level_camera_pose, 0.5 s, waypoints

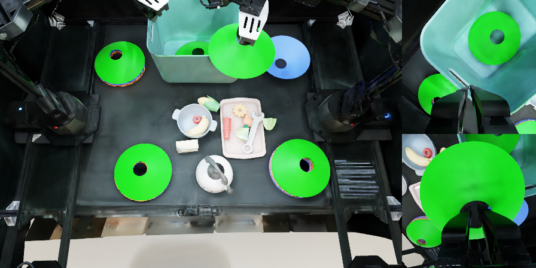R 120 543 438, -11 99 4, 25 -1 97, 7. L -139 577 549, 9 99 10, 70 0 -71, 0. Camera 814, 1 95 31, 100 -1 0
R530636359489599504525499597007 L465644387509599510570500429000

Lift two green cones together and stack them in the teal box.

R520636374488599505535499594045 L448644387508599513584500446000
